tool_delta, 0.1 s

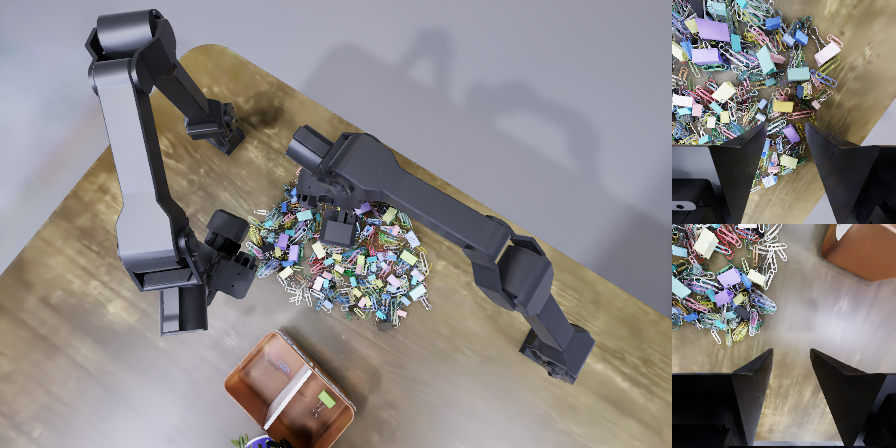R -210 662 47, -1 100 -6, -41 -6 -91, 42. L 14 690 183, -6 100 5, 20 -3 98, 42. Camera 772, 0 98 20, 100 0 0

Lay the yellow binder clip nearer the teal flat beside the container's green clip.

R502507498497502503499 L505498519501498503499
